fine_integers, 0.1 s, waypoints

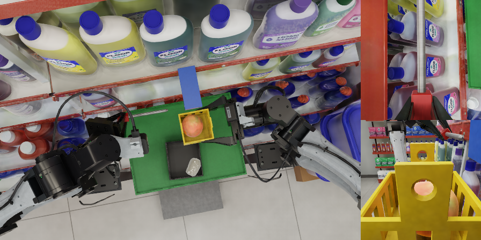R 95 -48 246, -6 100 0, 100 6 -1, 74. L 130 143 311, 58 -46 -67, -77 -3 -64, 16. Camera -4 23 1370, 11 -1 -99, -13 -99 0
9455,-4815,24626,-11664,-12325,-11597,7381,12969,14326,31134,-17953,20745,-12009,1574

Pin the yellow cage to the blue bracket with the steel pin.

9507,-4726,24575,-11666,-12291,-11599,3287,12939,14333,31377,-18095,20757,-12080,0
